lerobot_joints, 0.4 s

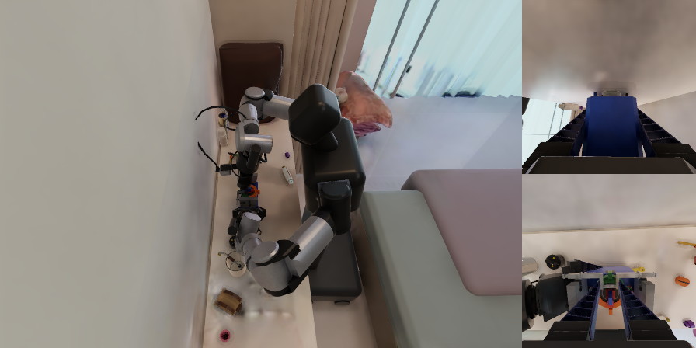R joints -98 -39 61 -114 -85 98 6, 322 -13 143, 26 2 -96, 2 -100 -1, 36. L joints 91 148 72 -121 139 12 -18, 290 22 33, 2 -71 -71, 100 3 0, 76. Camera 231 654 1118, 1 -61 -79, -100 -1 0
{"right_j1.pos": -98.1, "right_j2.pos": -39.4, "right_j3.pos": 61.1, "right_j4.pos": -114.0, "right_j5.pos": -85.2, "right_j6.pos": 97.8, "right_j7.pos": 6.0, "right_grip.pos": 34, "left_j1.pos": 90.7, "left_j2.pos": 147.8, "left_j3.pos": 71.9, "left_j4.pos": -120.8, "left_j5.pos": 139.1, "left_j6.pos": 12.5, "left_j7.pos": -18.4, "left_grip.pos": 74}

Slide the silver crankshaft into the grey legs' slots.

{"right_j1.pos": -100.5, "right_j2.pos": -41.1, "right_j3.pos": 63.4, "right_j4.pos": -114.9, "right_j5.pos": -87.7, "right_j6.pos": 95.0, "right_j7.pos": 6.9, "right_grip.pos": 0, "left_j1.pos": 90.7, "left_j2.pos": 147.8, "left_j3.pos": 71.9, "left_j4.pos": -120.8, "left_j5.pos": 139.1, "left_j6.pos": 12.5, "left_j7.pos": -18.4, "left_grip.pos": 34}
